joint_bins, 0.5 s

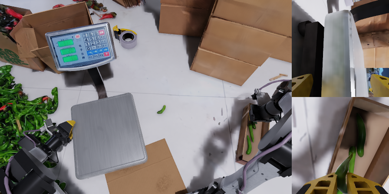R joints -55 118 82 -48 -2 -35, 237 -508 112, 9 -6 -99, -34 -94 2, 9. L joints 34 141 77 -2 76 -12, 448 295 82, 62 -75 -23, -2 -31 95, 68. Camera 97 23 896, 44 -11 -89, -28 -96 -2

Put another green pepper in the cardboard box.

114 154 124 158 127 130 17 128 128 128 128 128 128 184
